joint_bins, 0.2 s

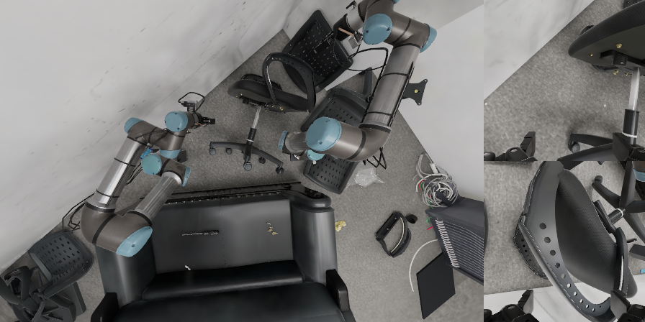R joints 67 -87 86 -71 -70 -65, 485 -417 661, -13 43 -89, -61 67 42, 87. L joints -120 -63 -130 -65 83 -199, 216 149 553, 12 -21 -97, -20 -96 18, 87. Camera 87 3 1529, -11 -4 -99, -8 -100 5

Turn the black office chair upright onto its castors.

131 133 124 131 128 125 254 125 123 127 133 126 126 255
